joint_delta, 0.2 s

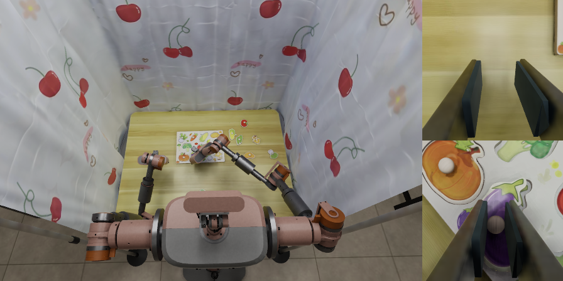R joints 148 -102 -144 -53 42 69 2, 509 106 30, 28 41 -87, 75 -65 -6, 13. L joints -96 -100 116 -123 16 114 -17, 448 308 91, 34 0 -94, 0 -100 0, 25. Camera -122 6 1382, 48 0 -88, -2 -100 -1

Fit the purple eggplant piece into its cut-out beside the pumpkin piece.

R494513509498523488487498 L500500500500500500500501
